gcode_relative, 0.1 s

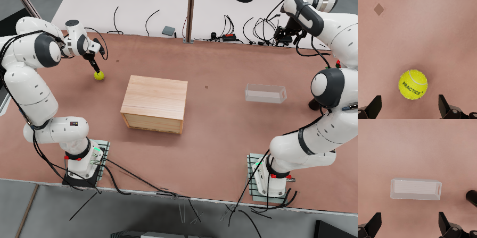R 572 -522 404, -5 -7 -100, 8 -99 7, 89. L 557 600 107, 0 0 -100, -78 -63 0, 88. Camera -296 -14 1166, 44 2 -90, 8 -100 2

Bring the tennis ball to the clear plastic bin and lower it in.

T2 G91 G1 X-0.3 Y-0.1 Z-10.5 A0.0 B0.0 C0.0 S88.4
